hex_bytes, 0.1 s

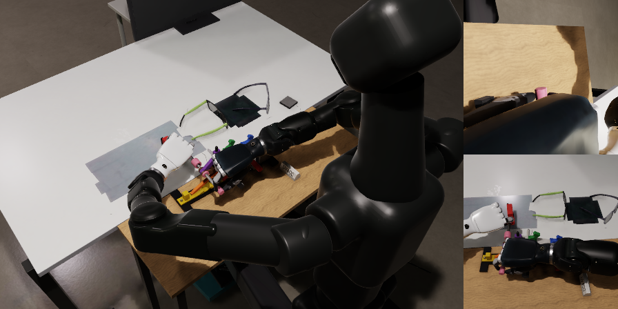R -31 969 751, -32 79 -52, -75 -55 -37, 15, tips -31 90 169, -32 131 176, -33 99 117, -52 101 114, -69 103 109. L -141 978 910, 5 64 77, 66 -60 45, 14, tips -7 92 172, -7 131 183, 6 98 122, 25 101 123, 44 103 122. Camera 1054, 0 74 68, 100 0 0

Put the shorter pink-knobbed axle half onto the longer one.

800800800800800800FFF800800800800800800800800800800800800800800800800800800800800800FFF800800800800800800800800800800800800800800800
